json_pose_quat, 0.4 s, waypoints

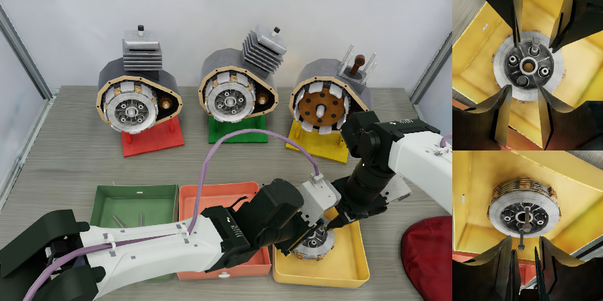R 295 -212 94, -1 4 -100, -94 -35 0, 32. L 276 -148 87, 41 -71 -58, -86 -50 0, 31. Camera 4 0 709, 60 1 -80, 2 -100 0
{"right": {"position": [0.295, -0.212, 0.094], "rotation": [0.012, -0.821, 0.570, 0.014], "gripper": 0.032}, "left": {"position": [0.276, -0.148, 0.087], "rotation": [0.230, 0.770, -0.442, 0.398], "gripper": 0.031}}

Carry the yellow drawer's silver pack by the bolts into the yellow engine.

{"right": {"position": [0.295, -0.210, 0.083], "rotation": [0.012, -0.822, 0.570, 0.015]}, "left": {"position": [0.284, -0.152, 0.081], "rotation": [0.231, 0.770, -0.441, 0.398], "gripper": 0.032}}
